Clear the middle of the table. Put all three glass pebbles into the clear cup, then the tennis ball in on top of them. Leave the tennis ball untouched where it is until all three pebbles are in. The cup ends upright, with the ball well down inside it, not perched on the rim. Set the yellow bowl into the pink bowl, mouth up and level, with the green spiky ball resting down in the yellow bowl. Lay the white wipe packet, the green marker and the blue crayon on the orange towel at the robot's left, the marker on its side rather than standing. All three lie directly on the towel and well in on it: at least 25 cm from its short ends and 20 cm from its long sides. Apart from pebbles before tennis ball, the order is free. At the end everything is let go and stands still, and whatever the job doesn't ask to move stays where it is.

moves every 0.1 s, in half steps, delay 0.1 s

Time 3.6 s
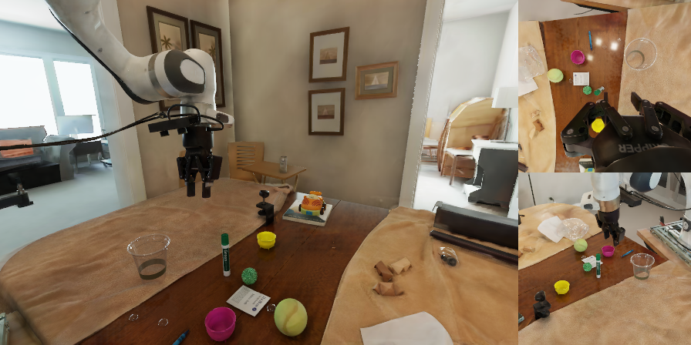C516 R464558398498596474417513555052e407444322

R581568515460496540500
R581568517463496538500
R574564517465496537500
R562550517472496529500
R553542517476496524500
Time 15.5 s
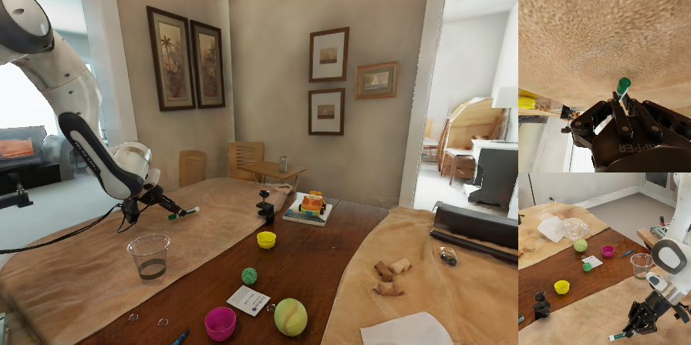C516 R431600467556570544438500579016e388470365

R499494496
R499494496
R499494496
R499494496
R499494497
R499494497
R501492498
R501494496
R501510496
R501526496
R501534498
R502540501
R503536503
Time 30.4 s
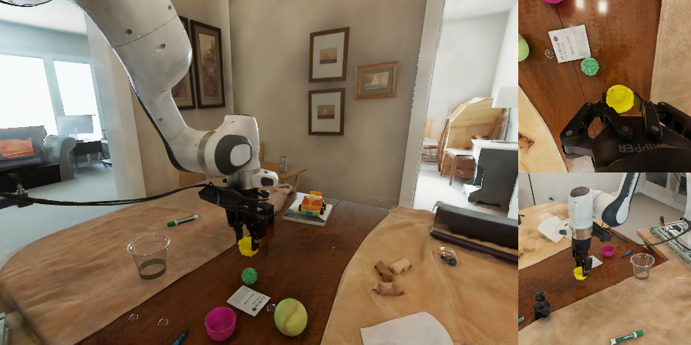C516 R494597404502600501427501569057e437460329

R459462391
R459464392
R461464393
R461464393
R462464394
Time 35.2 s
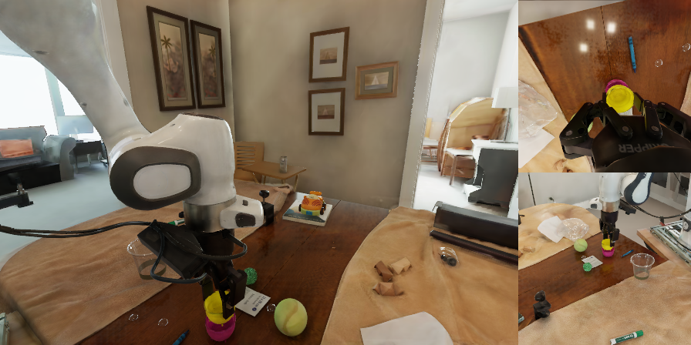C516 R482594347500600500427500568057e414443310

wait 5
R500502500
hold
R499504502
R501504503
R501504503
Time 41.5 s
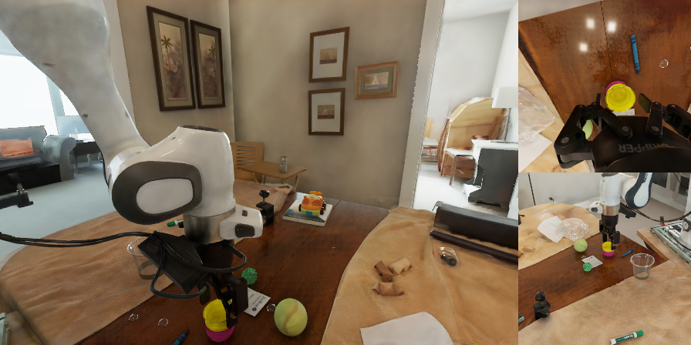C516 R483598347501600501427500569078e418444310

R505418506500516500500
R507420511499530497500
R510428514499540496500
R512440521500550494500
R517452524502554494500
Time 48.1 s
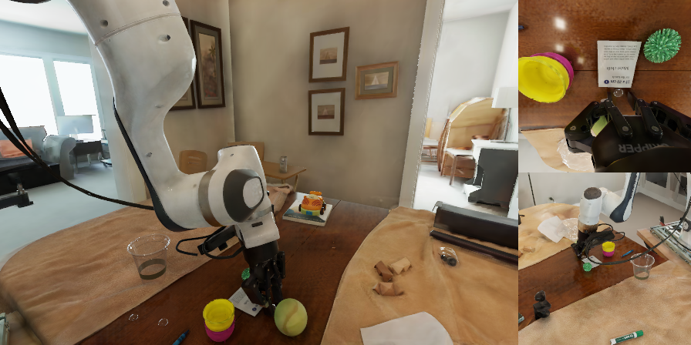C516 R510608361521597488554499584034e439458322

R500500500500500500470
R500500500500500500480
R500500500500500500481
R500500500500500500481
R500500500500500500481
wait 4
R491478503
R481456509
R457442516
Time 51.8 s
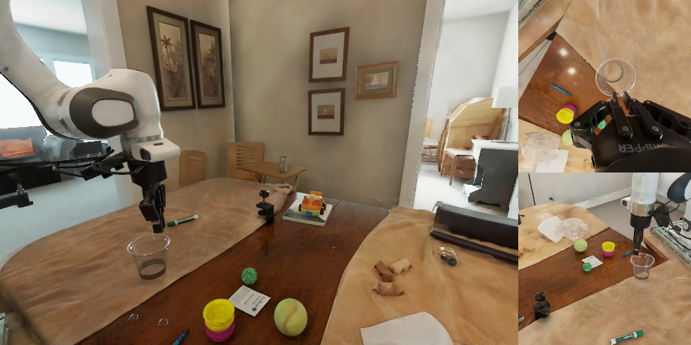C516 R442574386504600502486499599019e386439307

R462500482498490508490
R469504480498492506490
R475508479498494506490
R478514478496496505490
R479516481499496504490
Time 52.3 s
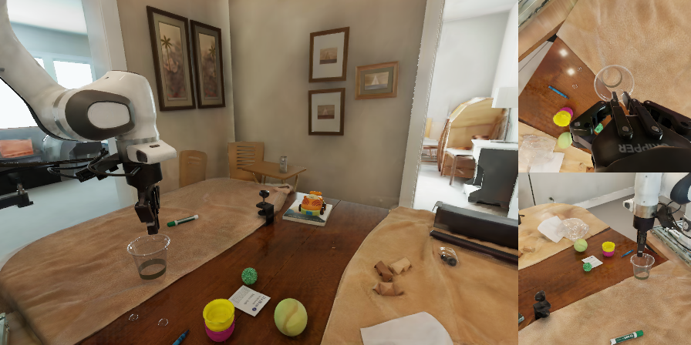C516 R439575387502600501482499598019e386439307

R480514483
R483510486
R487508488
R487506489
R487506488
R487506488
R487506488
R487506489
R487506489
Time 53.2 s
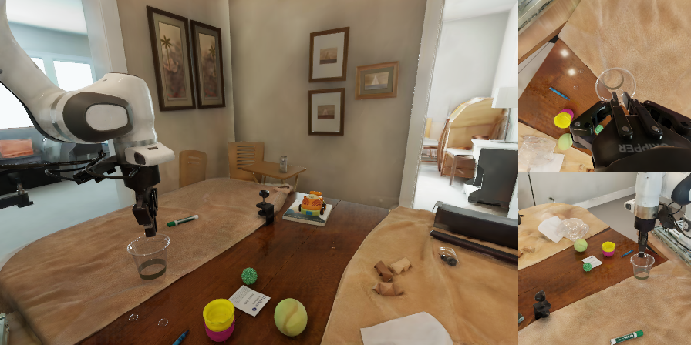C516 R437576386502600501481500598019e386439307

R490504491
R492504491
R494502492
R496502492
R496500492
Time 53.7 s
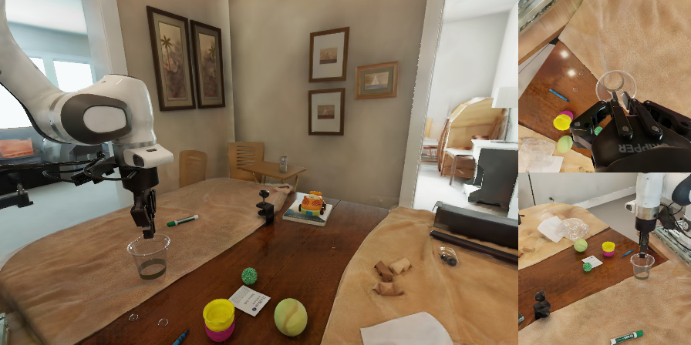C516 R436577385501600501481500598019e386439307

R498500493
R498500493
R498500493
R498500493
R498500493
R498498493
R500498494
R502496494
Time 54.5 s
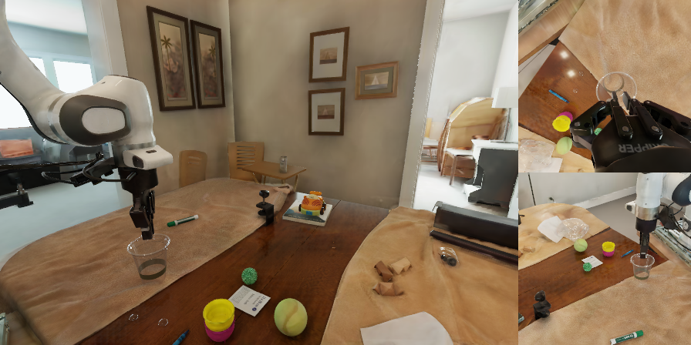C516 R436577385500600501480499598019e385439307

R504496495
R503496497
R503496497
R504518499
R504540499
R504562499
R504578501
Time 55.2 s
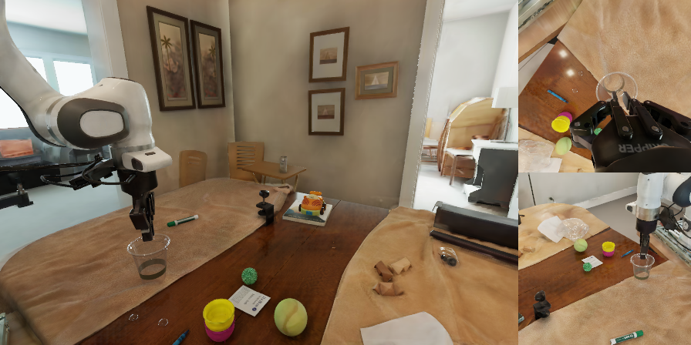C516 R436579385501600502480498598019e386439308

R505576504
R505570506
R502552507
R502538507
R504522508497504501514
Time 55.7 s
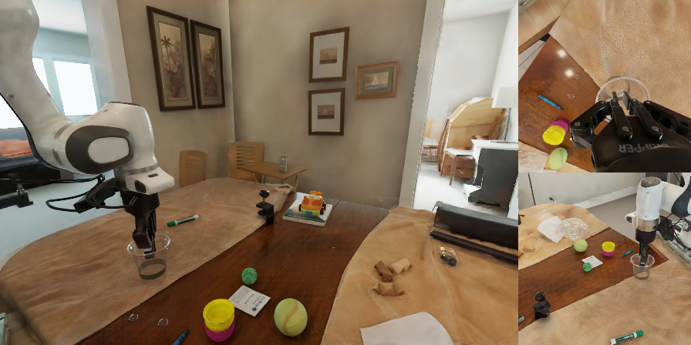C516 R436590384501600502479498598019e395440315

R503512509497504501507
R505506510498502499507
R505504510
R505504510
R506504508
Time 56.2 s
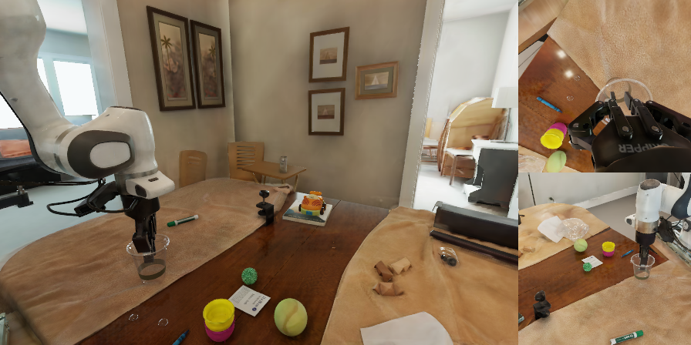C516 R435592384500600502479498598026e397440316

R506504508
R506504508
R506504508
R506504508
R506478508
R504452508
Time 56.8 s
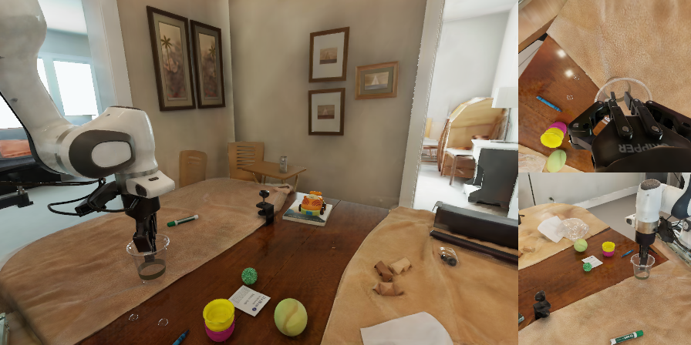C516 R436592385501600502479498598026e396440316

R506416495
R506386481
R512388456
R519400435
R520428416499498502500
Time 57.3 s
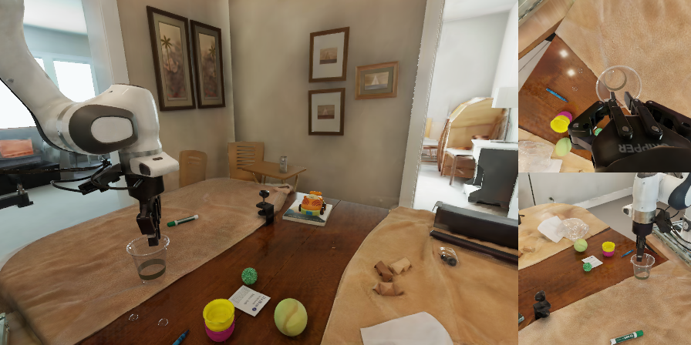C516 R440579384501600501481500598026e389439310

R520452404
R520474397501498504516
R522486398501498504516
R521504402501498504513
R521518406
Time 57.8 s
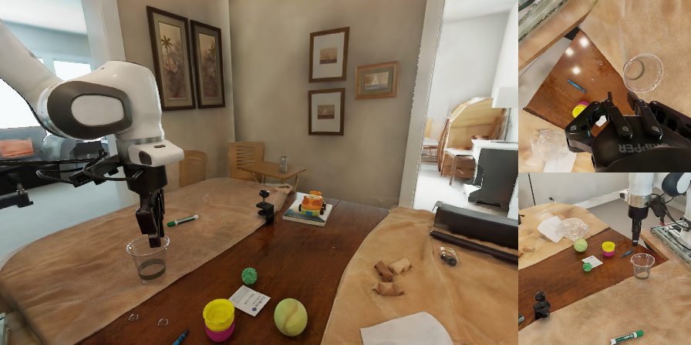C516 R448573369502600500482500598040e380439300

R517540419
R517558432
R513574447
R508580463
R503570476
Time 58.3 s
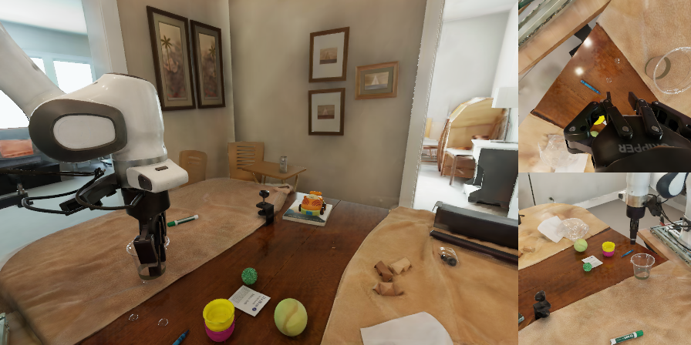C516 R452581357501600500483500599042e382439301

R503562484
R504554489501496503500
R503546490
R501540490
R501534490
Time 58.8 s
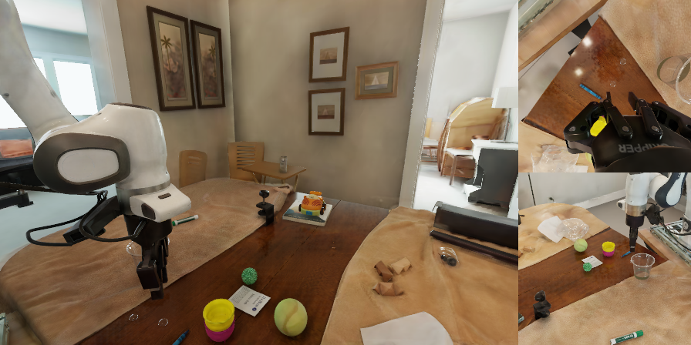C516 R453591355501600500483500599042e393439307

R501526492
R502522492
R502520492
R502522494
R502522494
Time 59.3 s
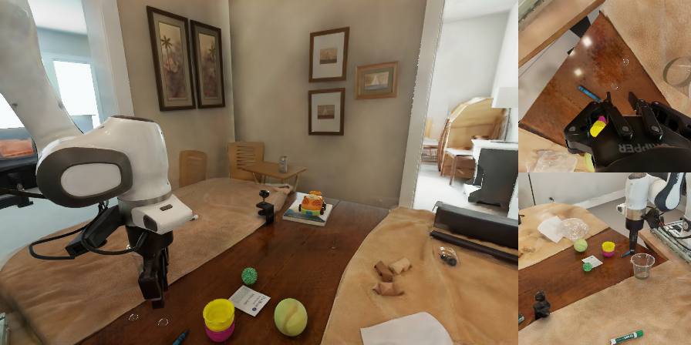C516 R453596354500600501482499598042e398440310

R502518494
R501512496
R501506496
hold
hold
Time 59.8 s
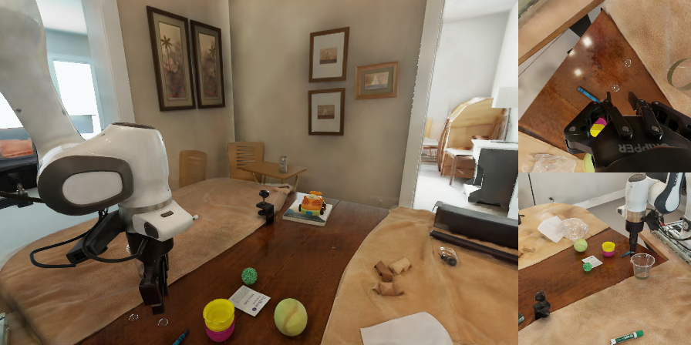C516 R452598354500600501481499598042e402440312

hold
R503518499
R503536499
R501550498
R499560497
R500554500
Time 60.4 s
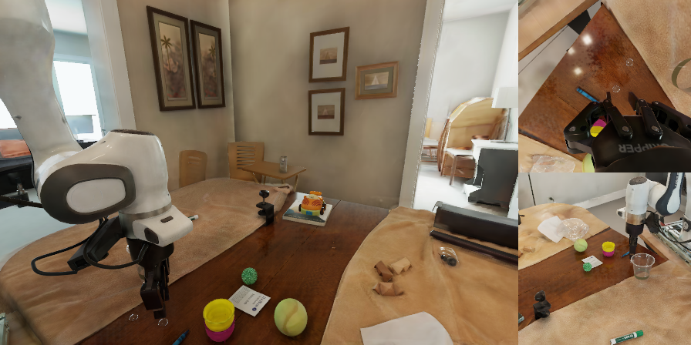C516 R453602354501600501480500598042e406441313

R501546503
R503532505
R502522507
R500512506
R500506506
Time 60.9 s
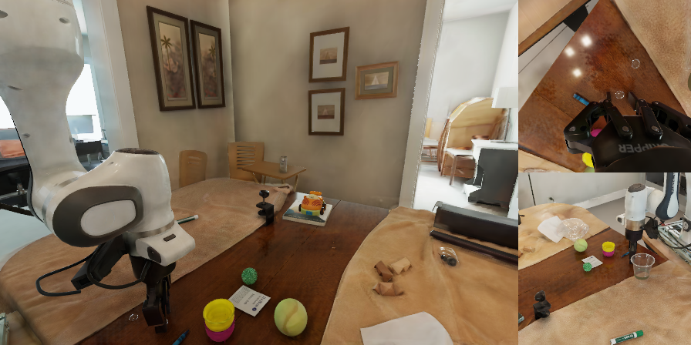C516 R453609353500600501481499598042e416445317

R500502506
R500500506
R498500506
R499500504
hold
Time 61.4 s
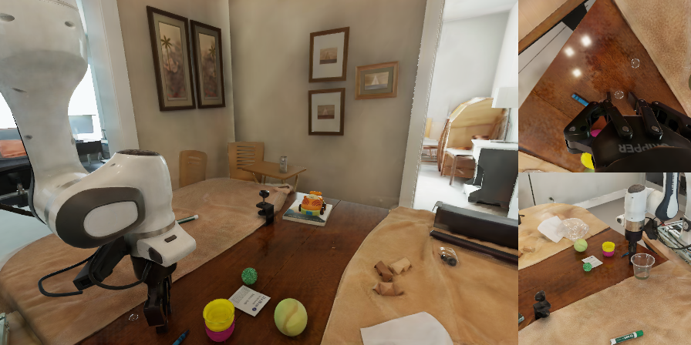C516 R453609353500600501481499598042e417445318

hold
hold
hold
R499500502500500500460
R499500502500500500460
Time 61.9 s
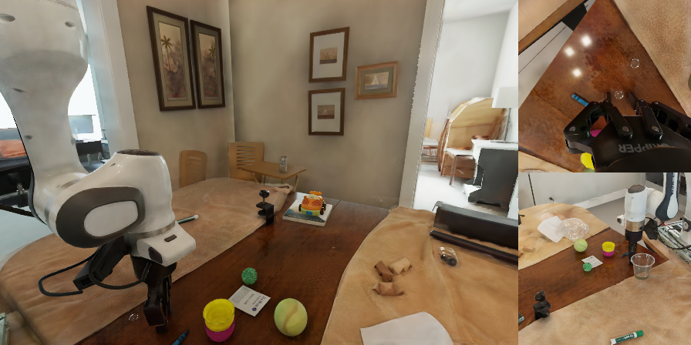C516 R453609354500600501481499598040e417445318

R499500502500502500461
R500500500500502500471
R500500500500500500480
R500500500500500500482
R500500500500500500482
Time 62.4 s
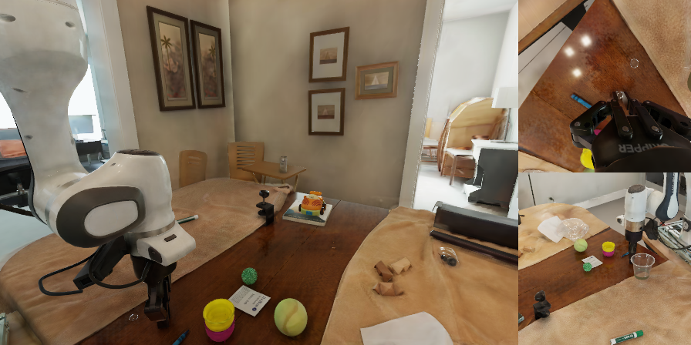C516 R453609354500600501482499598018e416445318

R500500500500500500482
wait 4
R500476500
R500452500
R497410501500496500490
R495372496498490499490
R487352500496484499490
R481346507497482497490
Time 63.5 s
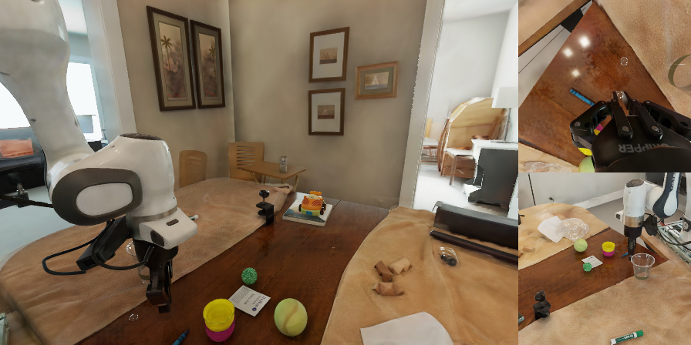C516 R453603357499600502482498598018e409442315

R470364516499484497490
R461386525500484500490
R453414535499486502490
R449434547499486502490
R446456556499486504490
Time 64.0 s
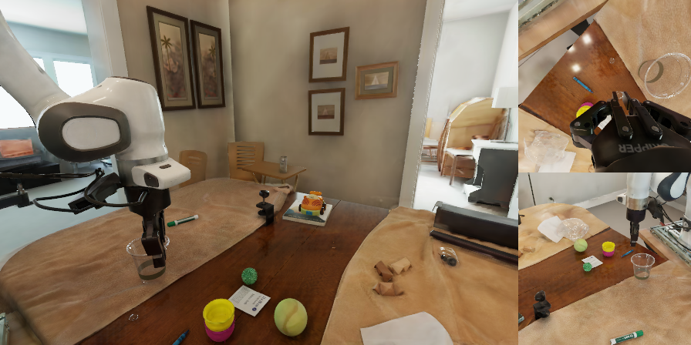C516 R450579364502600501473499596018e382439303

R443470562499490504490
R444482564498492506490
R448488559498494506490
R455494549498496508490
R462500540498496508490
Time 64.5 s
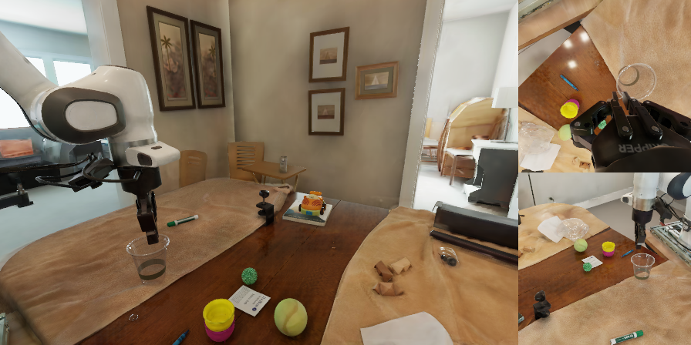C516 R443574376504600502465499594018e379439302

R466504533498498508490
R470506528496498507490
R471506524496500507490
R474506521496500507490
R478504516496500507490
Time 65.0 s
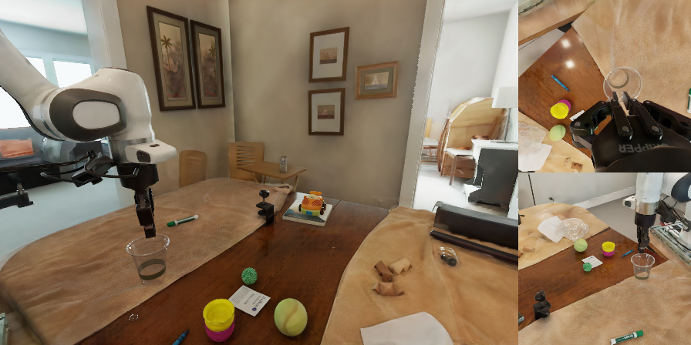C516 R439574382503600502463499593018e381439304

R482508511496500505490
R485512508
R486516504
R489512503
R493508502
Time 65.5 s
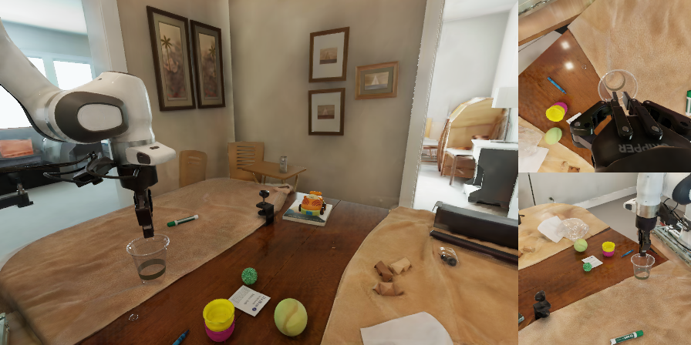C516 R436576384501600501463499593018e383439306

R495504503
R497504501
R497502501
hold
hold
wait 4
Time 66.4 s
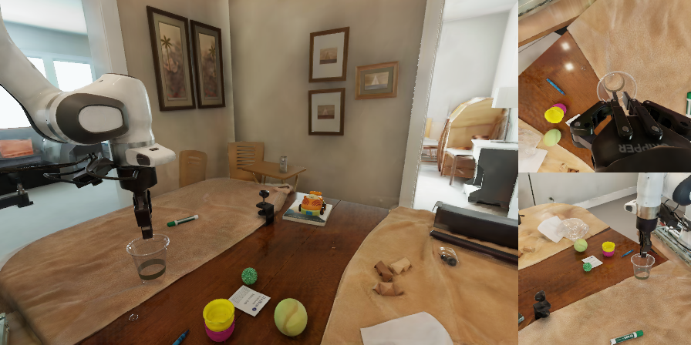C516 R436577385501600501463500593018e383439307

hold
R503500497
R503500499
hold
hold
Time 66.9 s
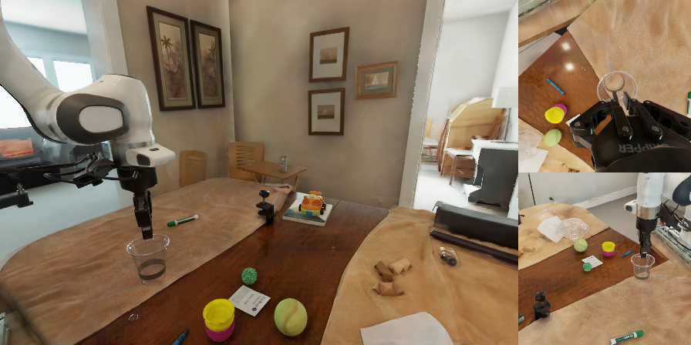C516 R436577385501600500463500593018e384439307

hold
R500522500
R501544503
R501566503
R503580499
R499576496
